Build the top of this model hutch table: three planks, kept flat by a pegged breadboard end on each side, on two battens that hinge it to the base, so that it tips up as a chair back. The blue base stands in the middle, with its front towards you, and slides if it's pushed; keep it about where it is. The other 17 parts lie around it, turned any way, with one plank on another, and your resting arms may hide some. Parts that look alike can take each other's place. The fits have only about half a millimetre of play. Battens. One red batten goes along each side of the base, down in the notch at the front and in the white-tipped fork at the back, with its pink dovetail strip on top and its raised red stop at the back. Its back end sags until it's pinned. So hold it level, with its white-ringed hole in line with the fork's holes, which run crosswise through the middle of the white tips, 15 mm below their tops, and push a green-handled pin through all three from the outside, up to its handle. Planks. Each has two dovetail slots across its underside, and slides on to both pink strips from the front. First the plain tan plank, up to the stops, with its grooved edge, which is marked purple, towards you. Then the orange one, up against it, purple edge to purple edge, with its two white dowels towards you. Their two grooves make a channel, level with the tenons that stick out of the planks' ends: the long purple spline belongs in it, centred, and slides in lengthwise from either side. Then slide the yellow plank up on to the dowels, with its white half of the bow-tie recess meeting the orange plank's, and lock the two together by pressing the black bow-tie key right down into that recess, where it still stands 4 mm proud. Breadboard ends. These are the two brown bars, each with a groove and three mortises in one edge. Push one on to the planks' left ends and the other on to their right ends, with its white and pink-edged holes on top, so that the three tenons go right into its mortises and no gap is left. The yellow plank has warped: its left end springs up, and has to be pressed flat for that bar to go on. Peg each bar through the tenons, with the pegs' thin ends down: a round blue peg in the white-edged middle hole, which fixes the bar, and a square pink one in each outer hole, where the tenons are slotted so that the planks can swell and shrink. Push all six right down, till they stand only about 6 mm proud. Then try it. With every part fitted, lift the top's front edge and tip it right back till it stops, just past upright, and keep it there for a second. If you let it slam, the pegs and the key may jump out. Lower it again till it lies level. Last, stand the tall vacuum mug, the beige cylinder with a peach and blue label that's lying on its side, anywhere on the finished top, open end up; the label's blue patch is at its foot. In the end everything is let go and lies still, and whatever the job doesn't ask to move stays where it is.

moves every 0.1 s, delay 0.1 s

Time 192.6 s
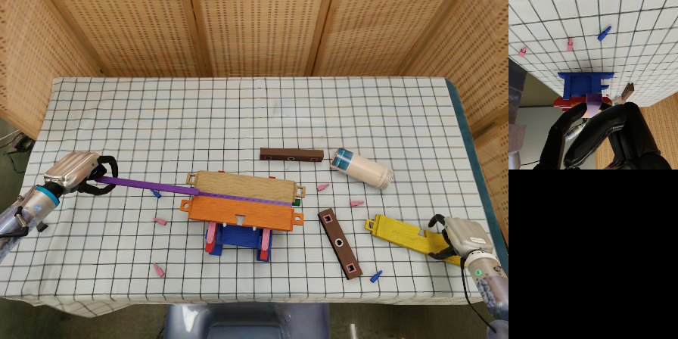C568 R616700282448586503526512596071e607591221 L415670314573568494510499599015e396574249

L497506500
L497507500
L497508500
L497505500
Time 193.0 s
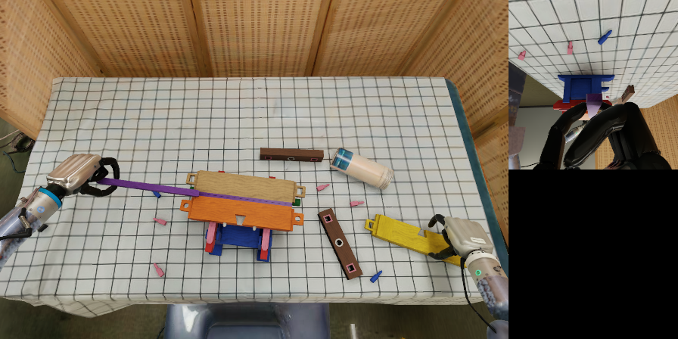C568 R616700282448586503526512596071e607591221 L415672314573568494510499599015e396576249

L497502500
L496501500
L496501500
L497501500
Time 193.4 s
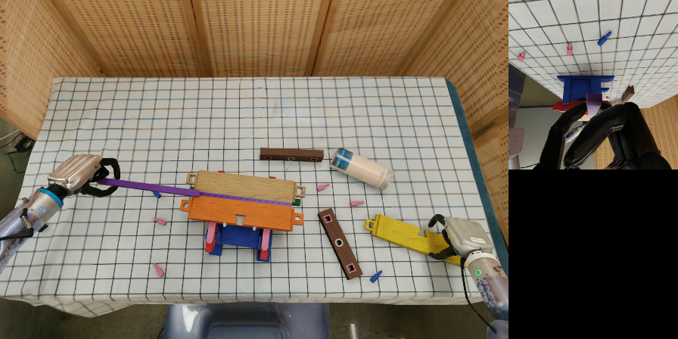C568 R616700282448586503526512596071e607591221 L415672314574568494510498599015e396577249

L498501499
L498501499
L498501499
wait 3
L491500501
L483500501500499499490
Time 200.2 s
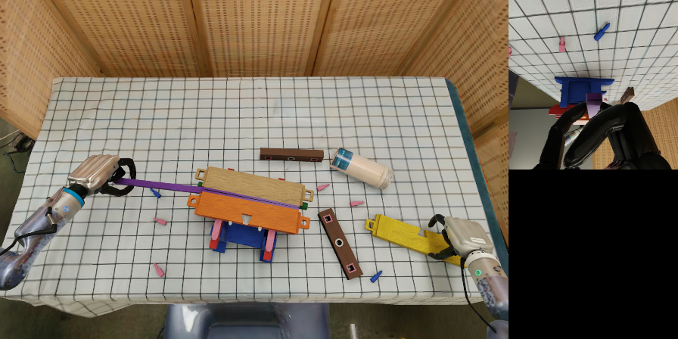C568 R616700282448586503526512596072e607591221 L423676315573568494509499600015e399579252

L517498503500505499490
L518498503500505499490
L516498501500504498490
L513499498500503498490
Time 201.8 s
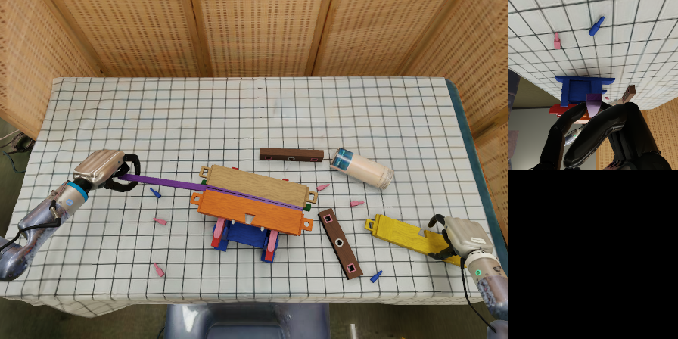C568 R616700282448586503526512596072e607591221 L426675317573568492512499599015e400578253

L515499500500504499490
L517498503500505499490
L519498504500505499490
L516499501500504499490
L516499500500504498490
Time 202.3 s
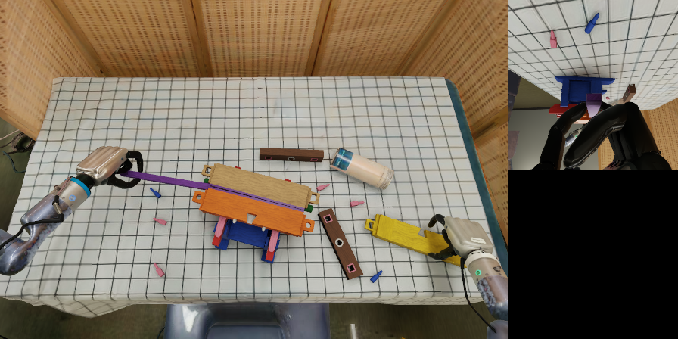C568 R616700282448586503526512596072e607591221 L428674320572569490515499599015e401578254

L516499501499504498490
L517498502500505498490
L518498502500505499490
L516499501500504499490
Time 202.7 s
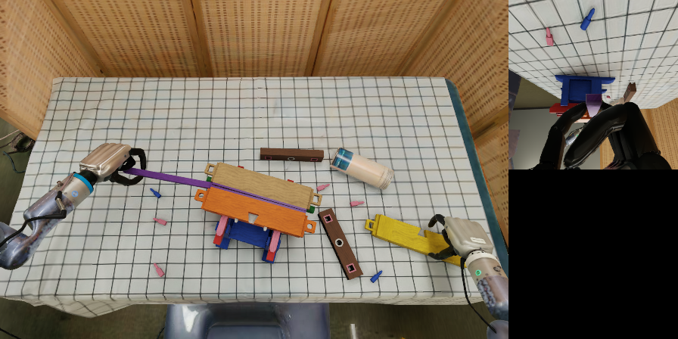C568 R616700282448586503526512596072e607591221 L429674321572568488517499599015e402579255

L514499499500504499490
L512500497500503498490
L511500497500503498490
L511500496500503499490
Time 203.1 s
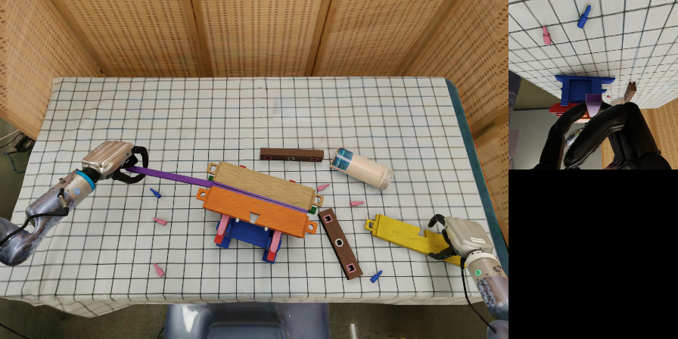C568 R616700282448586503526512596072e607591221 L430674322572568488518499598015e403579255

L511499496
L511499496
L511500496
L511500496
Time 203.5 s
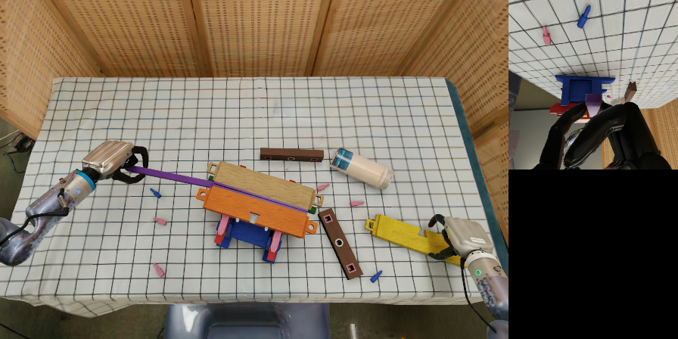C568 R616700282448586503526512596072e607591221 L430674322572569488518499598015e403579255

L511500496
L511500496
L511500496
L511500497
L511500497
L515499500499504498490
L518498503499505498490
L519497504500506499490
L516499501500504499490
L514500500500504499490
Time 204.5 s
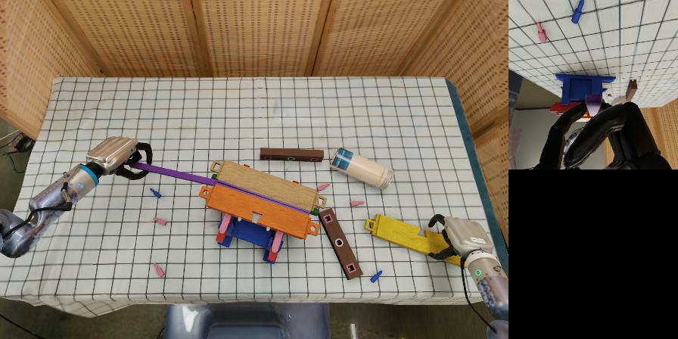C568 R616700282448586503526512596072e607591221 L433673324572568485521499598015e404579256

L515500501500504499490
L516498502500505499490
L516498502500505499490
L515499501500504499490
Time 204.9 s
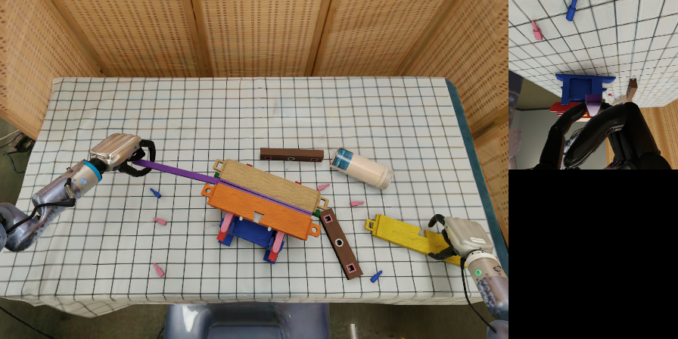C568 R616700282448586503526512596072e607591221 L435673326571568483524499597015e406579257

L513500499499503499490
L511500497499503499490
L510500496500503499490
L510501496
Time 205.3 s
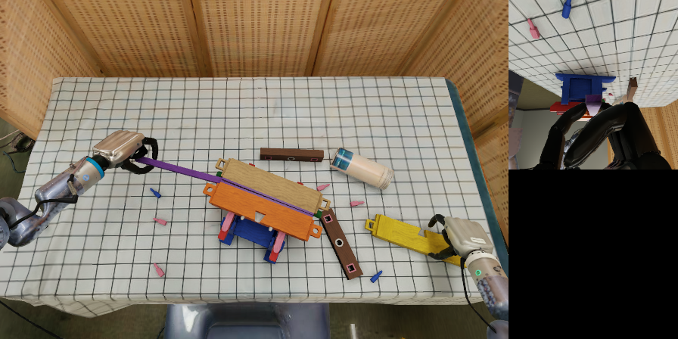C568 R616700282448586503526512596072e607591221 L436672327571568483525499597015e406579257

L510501496
L509501496
L509501496
L509500496
L509500495
L509500495
L509500495
L509500496
L509500496
L514499500500504498490
L518499504500506498490
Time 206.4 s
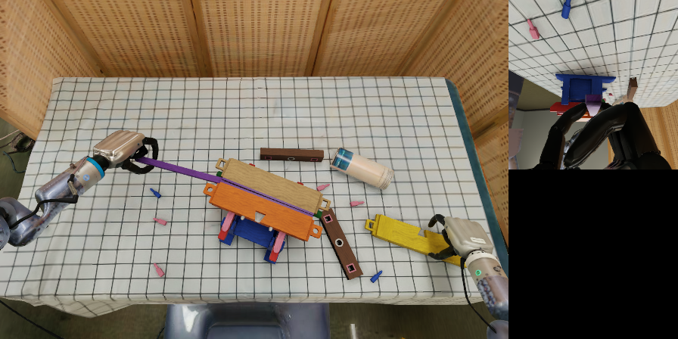C568 R616700282448586503526512596072e607591221 L436672327571568482526499597015e407580258

L520498505500506499490
L516499501500505500490
L514500500499504499490
L514500500499504499490
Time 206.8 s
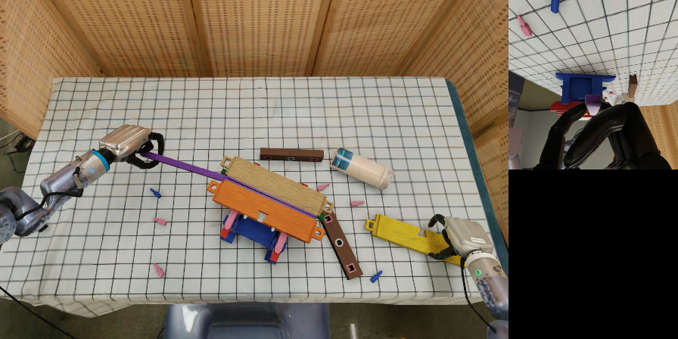C568 R616700282448586503526512596072e607591221 L439672330570568480529499596015e409581259

L515499501500505499490
L515499501500505499490
L515500500500504499490
L514499499500504499490
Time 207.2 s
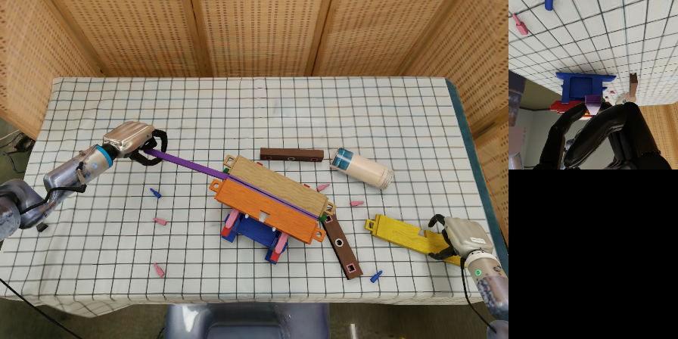C568 R616700282448586503526512596072e607591221 L441671332569568477532499595015e410582260

L512500498500503499490
L510500497500503499490
L509501496
L509500496
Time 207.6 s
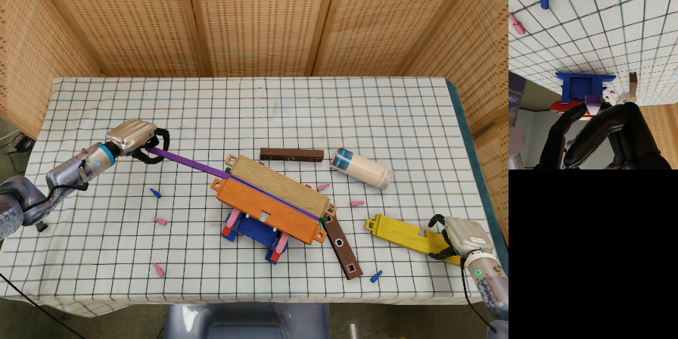C568 R616700282448586503526512596072e607591221 L442671333569568477533499594015e411582260

L509500496
L509500496
L509500496
L509500495
L509500495
L509500496
L509500496
L509500496
L509500496
L515499500499504499490
L519498503499506499490
L521498504500507499490
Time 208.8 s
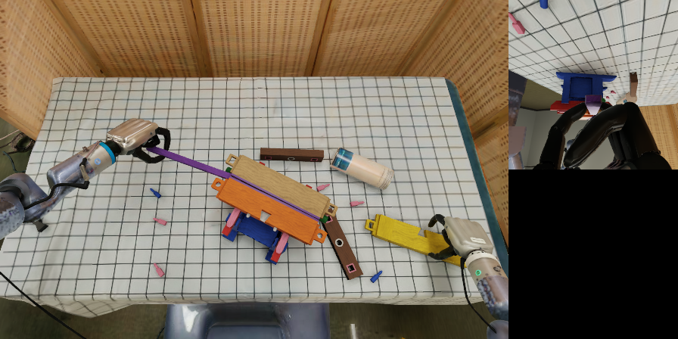C568 R616700282448586503526512596072e607591221 L443671334569568475534500594015e411582260

L516499501501505499490
L515499499501505499490
L515499500500505498490
L516498500500505498490
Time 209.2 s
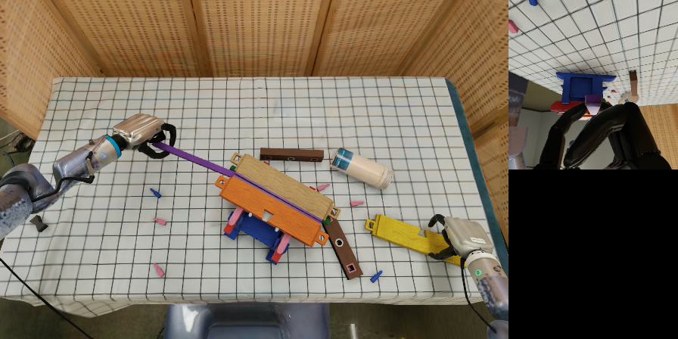C568 R616700282448586503526512596072e607591221 L446671336568568473538499593015e414585261

L516498500500505499490
L517498500500505499490
L516498500500505498490
L513499498500504498490
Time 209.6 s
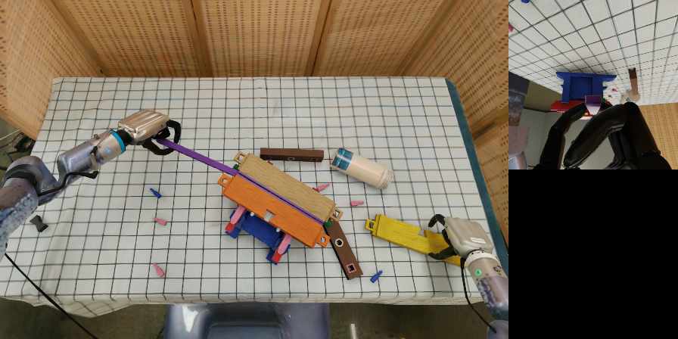C568 R616700282448586503526512596072e607591221 L449670338567568471541499591015e416586262

L511499496500503499490
L509499495
L509499495
L509500495499502498490
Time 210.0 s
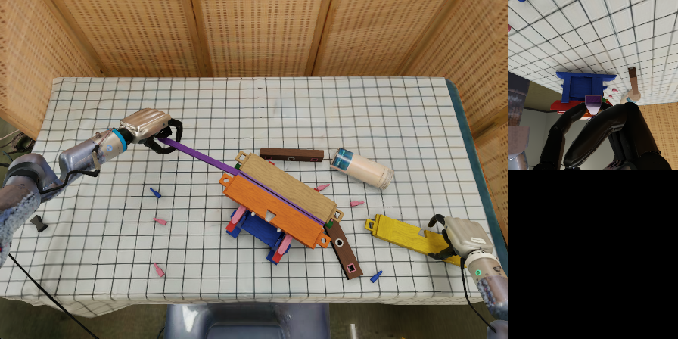C568 R616700282448586503526512596072e607591221 L449670338566569471541499591015e416587262

L509500495
L509500495
L509500495
L509500495
L509500495
L509500495
L509500495
L509500495
L503501498500502499490
L497503500500501499490
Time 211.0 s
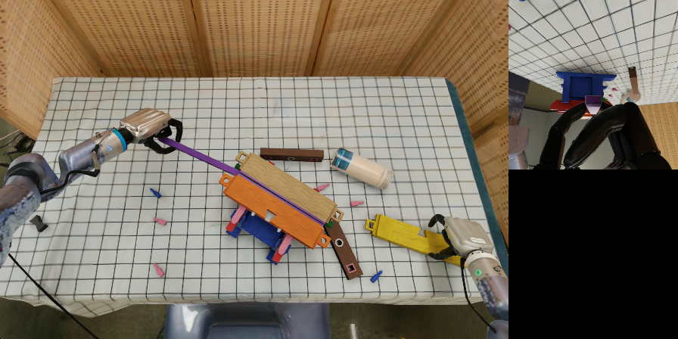C568 R616700282448586503526512596072e607591221 L449670338567568470541499591015e416587262

L493502501500499500490
L490500501
L486499496501497501490
L483499492501495501490
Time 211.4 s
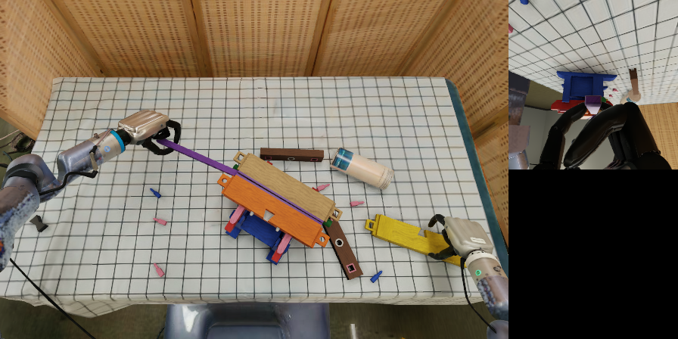C568 R616700282448586503526512596072e607591221 L446672337567569471540500591015e414587262

L483497491500494499490
L484496491501494499490
L484496491501494499490
L484496492501494499490
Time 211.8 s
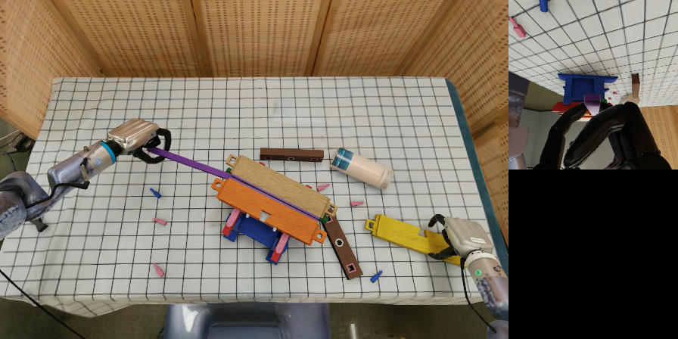C568 R616700282448586503526512596072e607591221 L442672332568568475535500594015e411584260

L484496492501494500490
L484495492501494500490
L483495492501494500490
L483495492501494499490
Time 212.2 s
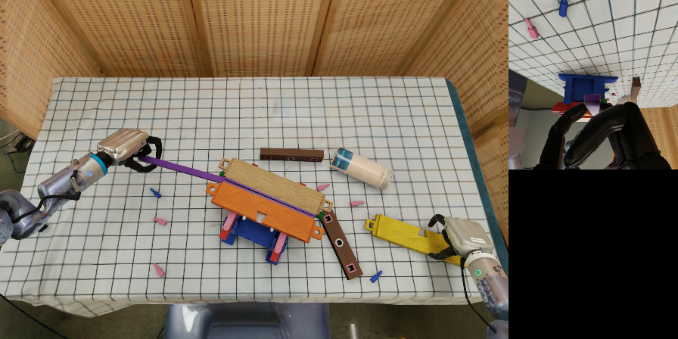C568 R616700282448586503526512596072e607591221 L437673327570568479528501596015e407580258

L488494498502496499490
L490494499502496500490
L489493499502496500490
L487494498502496500490
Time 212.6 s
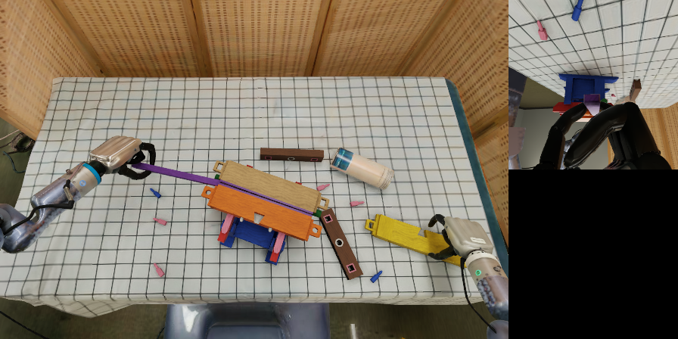C568 R616700282448586503526512596072e607591221 L433673323571568482523501597015e404578256

L490494501502497500490
L491493502502497500490
L491493502502497500490
L490494501503497500490
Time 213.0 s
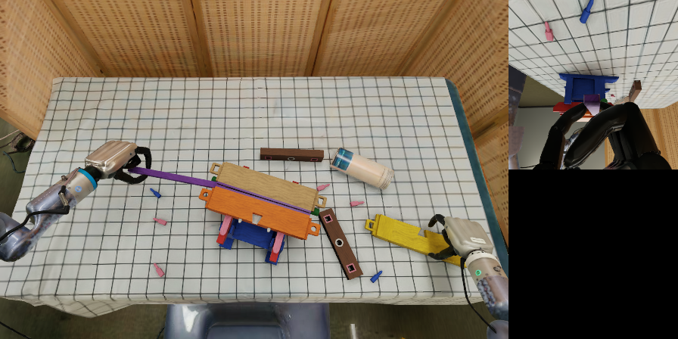C568 R616700282448586503526512596072e607591221 L432674321572568484521501598015e403577255

L489493501503497500490
L489493502502497500490
L491493504502498501490
L493493506503498501490
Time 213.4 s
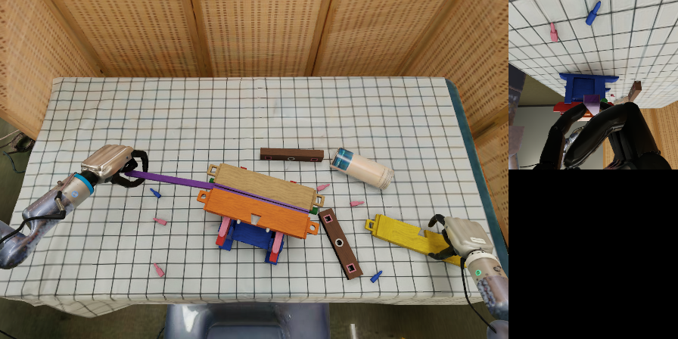C568 R616700282448586503526512596072e607591221 L430674319572567485519501598015e402577254

L493493507503498501490
L493493507
L494493507
L494494507
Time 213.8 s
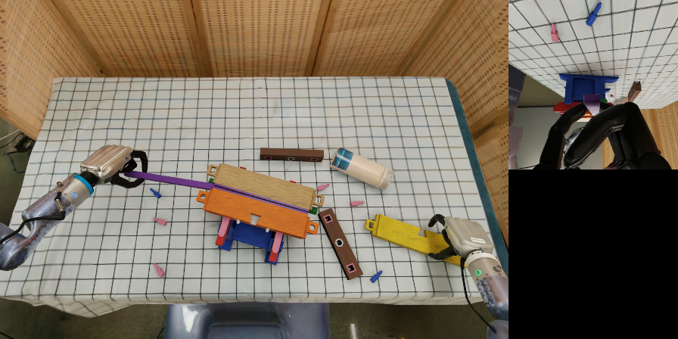C568 R616700282448586503526512596073e607591221 L430673319572568486518501598015e402577254

L494494507
L494494507
L494494507
L494494507
L494494507
L494494507
L494494507
L494494507
L494494507
L490494503502497500490
L485494499502496500490
L482495496502495501490
L481495496502495501490
L481495495502494501490
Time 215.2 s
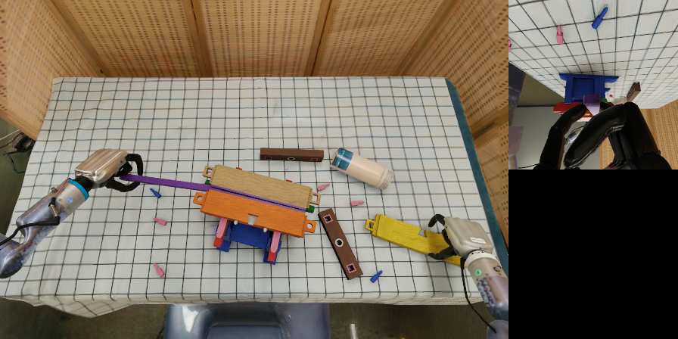C568 R616700282448586503526512596073e607591221 L427673316573567488515501599015e400576253

L481495495502494501490
L481495495502494500490
L481495496502495501490
L481495496502495501490
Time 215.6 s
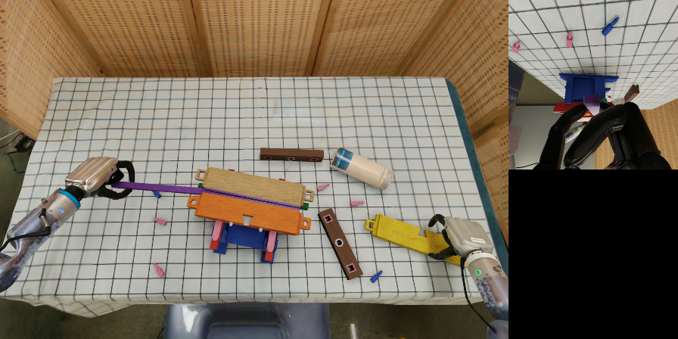C568 R616700282448586503526512596073e607591221 L422674311574567492509501600015e397575250

L482495496503494501490
L486495499502495501490
L487495500502496501490
L486494500502496501490
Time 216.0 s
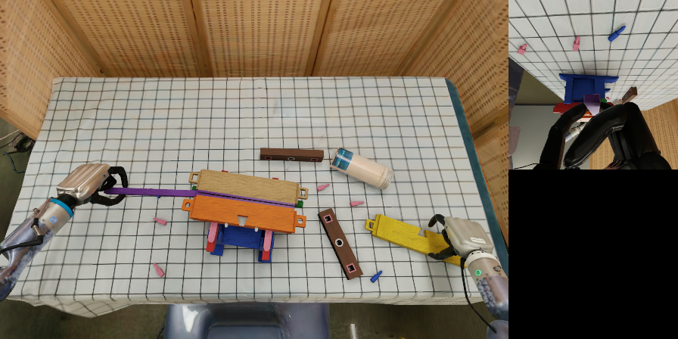C568 R616700282448586503526512596073e607591221 L420674309574568495505501600015e396575249

L485495499502496501490
L487495502503497501490
L488495502503497501490
L488495500502497501490
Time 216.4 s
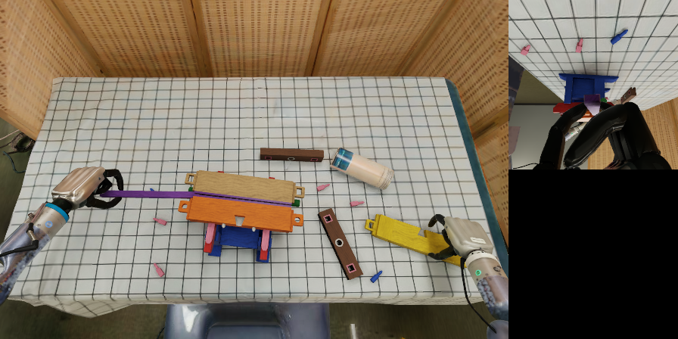C568 R616700282448586503526512596073e607591221 L417673307574567498503501600015e395575248

L488496499502496501490
L487495500502496501490
L489495502502497501490
L491495504502498501490
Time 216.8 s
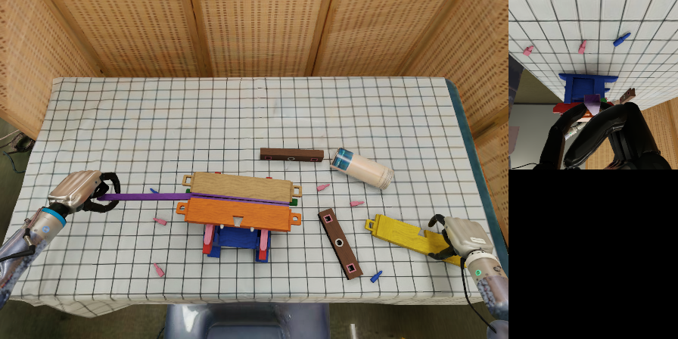C568 R616700282448586503526512596073e607591221 L416674305574567499501501600015e394575247

L492495505502498501490
L492495505502498501490
L492495505502498501490
L492495505502498501490
L492495505502498501490
L492495505502498501490
L492495505502498501490
L492495505502498501490
L492495505502499501490
L492495505502499501490
L492496505502498502490
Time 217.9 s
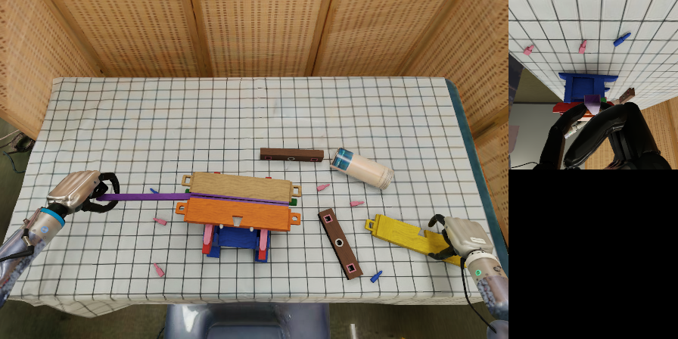C568 R616700282448586503526512596073e607591221 L416673305574567499500501600015e394574247

L492496505502498502490
L493495505502498501490
L493495505
L493495505
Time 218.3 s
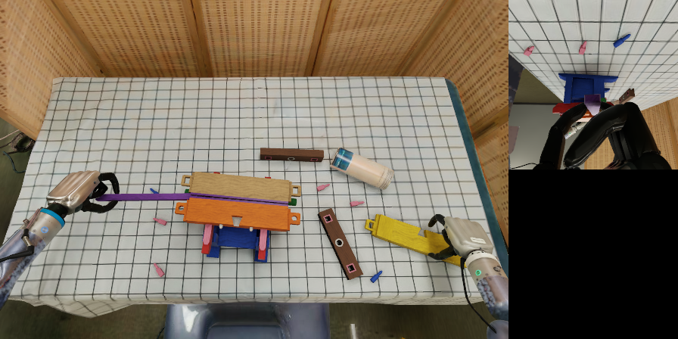C568 R616700282448586503526512596073e607591221 L416674305574567499500501600015e394575247

L495499508502501501490
L497502510502502501490
L497502508
L499502506501502500490
L501503507501503500490
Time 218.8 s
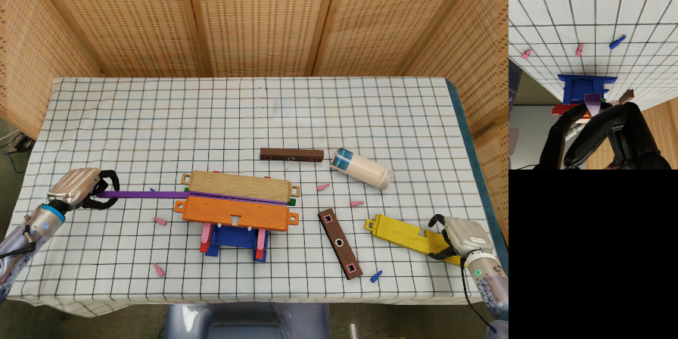C568 R616700282448586503526512596073e607591221 L415675307574568498502500600015e394576248

L502503506501503500490
L502504505501503500490
L503505505500503500490
L504505505500503500490
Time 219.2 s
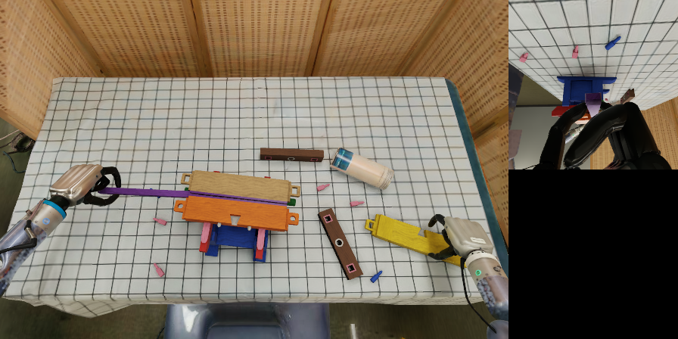C568 R616700282448586503526512596073e607591221 L415676310574567496506499600015e394579248

L504504502
L503503499
L503503498
L503502498
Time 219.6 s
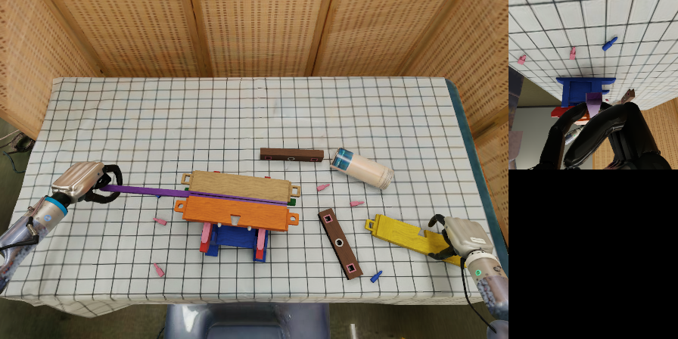C568 R616700282448586503526512596073e607591221 L415676311574568496507499600015e395580249

L503502498
L503502498
L502502498
L502502498
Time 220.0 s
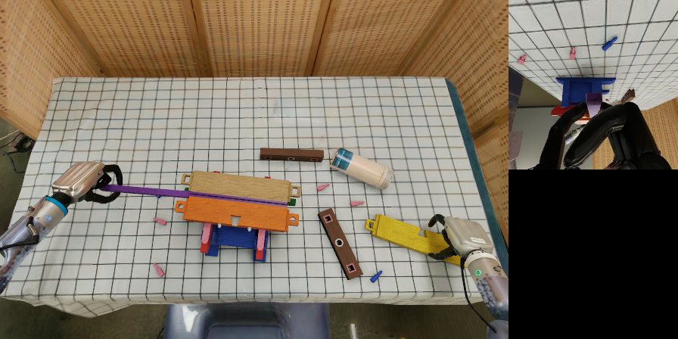C568 R616700282448586503526512596073e607591221 L415676311574568496507499600015e395580249

L502502498
L502502498
L502501499
L502501499
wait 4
L501499502
L501497504500501499490
L501497504
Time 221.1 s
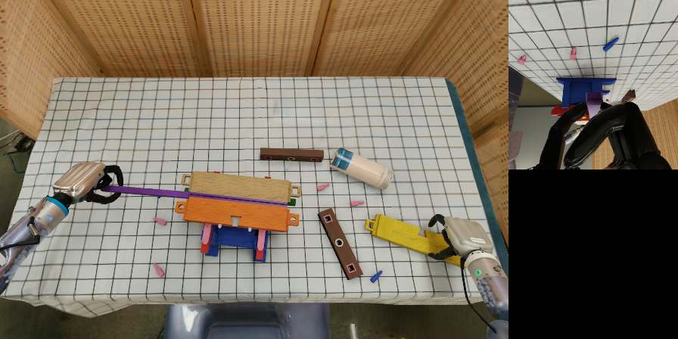C568 R616700282448586503526512596073e607591221 L416677311574567494508500600015e395580249

L500498503
L503498502
L505498501
L508498501
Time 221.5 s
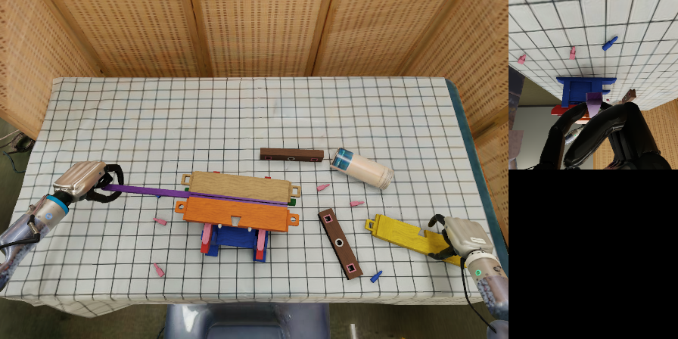C568 R616700282448586503526512596073e607591221 L416677311574567494508500600015e395580249

L510497501
L509497501
L507497502
L505497502
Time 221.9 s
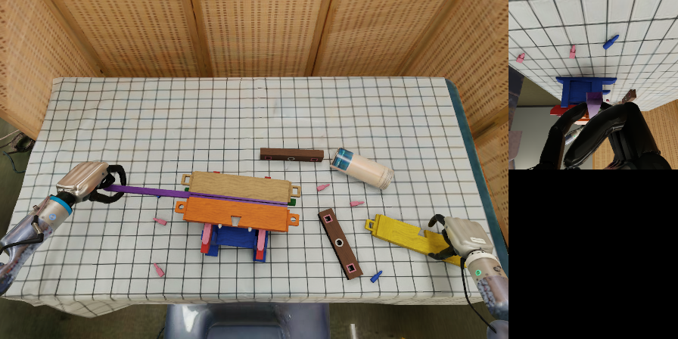C568 R616700282448586503526512596073e607591221 L417677311573568494508500600015e396579250

L503497502
L502498502
L502498502
L502498502
L502498502
L501498502
L501498502
L501498501
L501498501
L501498501
L501498501
L501498501
L501498501
L504498501
L507498500
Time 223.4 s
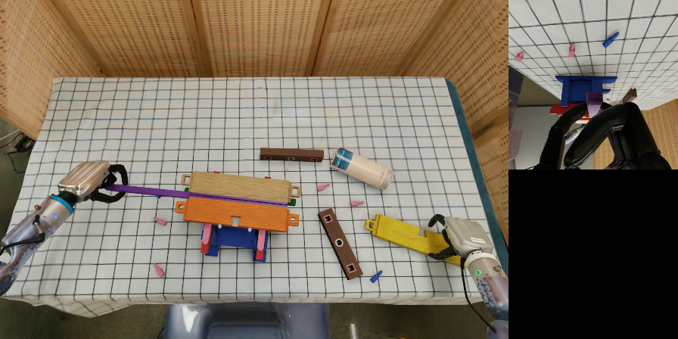C568 R616700282448586503526512596073e607591221 L418677311574567494508500600015e396579250

L509498500
L510498501
L510498501
L510498500
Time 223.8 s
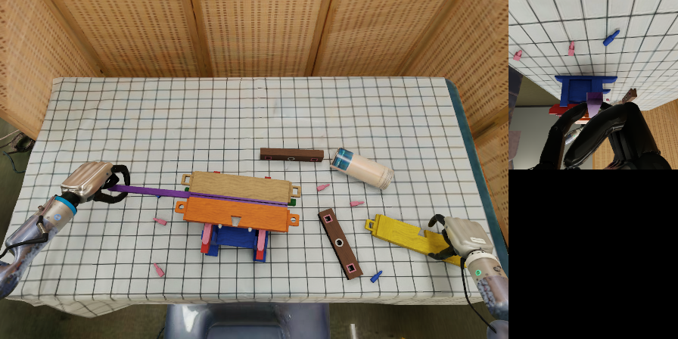C568 R616700282448586503526512596073e607591221 L420677311573568495507499600015e396579250

L509499500
L507499500
L506499500
L505498500
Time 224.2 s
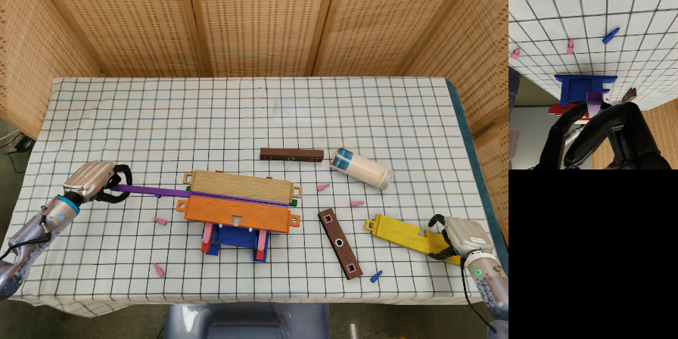C568 R616700282448586503526512596073e607591221 L421677311574568495507499600015e397579250

L505498500
L504498500
L503498500
L503498500
L503498500
L503499500
L503499501
L503499501
L503499500
L503498500
L503498500
L503499500
R495492501500500501509 L502499502
R490484503501500502509 L502499504501502500490
